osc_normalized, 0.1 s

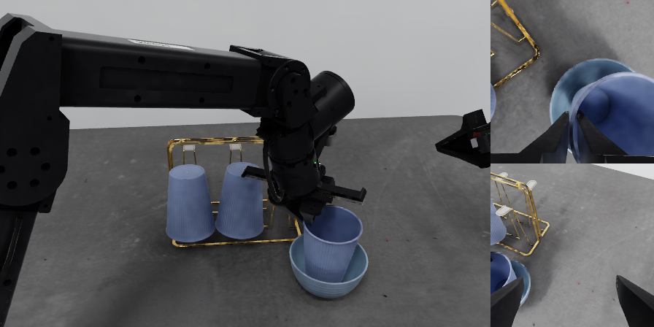R 232 -284 253, 75 33 -57, 41 -91 1, 74. L 264 -98 115, 24 -28 -93, -60 -79 8, 4. Camera -199 37 482, 86 -8 -50, -9 -100 0

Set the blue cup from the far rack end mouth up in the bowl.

[0.000, 0.000, 0.000, 0.000, 0.000, 0.000, -0.65, -0.001, 0.001, -0.013, 0.000, 0.000, 0.000, 1.00]
